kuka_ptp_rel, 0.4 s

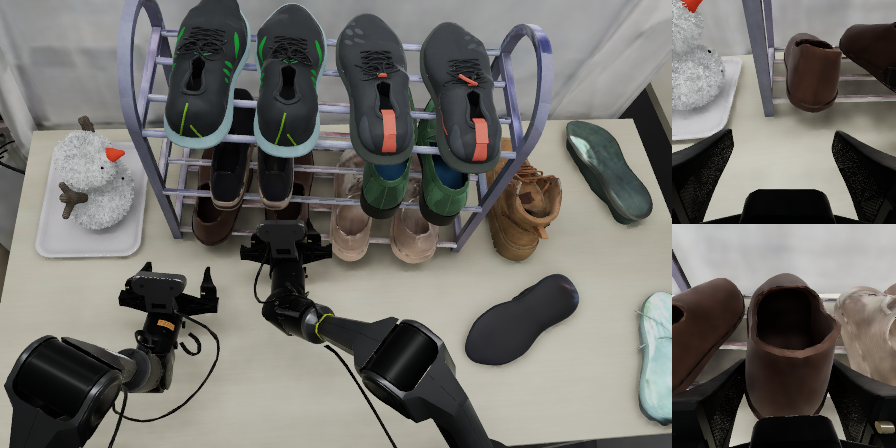R joints 46 129 -77 80 -45 -52, 459 -9 82, 90 -3 -43, -2 -100 4, 73. L joints -28 113 -26 -26 -56 8, 372 189 76, 90 -6 -43, -9 -99 -5, 97. Camera -3 6 1046, 43 -10 -90, -5 -99 9

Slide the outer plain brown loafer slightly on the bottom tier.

R: PTP_REL {A1 0.05, A2 2.78, A3 -1.02, A4 -0.78, A5 -0.35, A6 2.28}
R: GRIP(32.8)
L: GRIP(97.8)
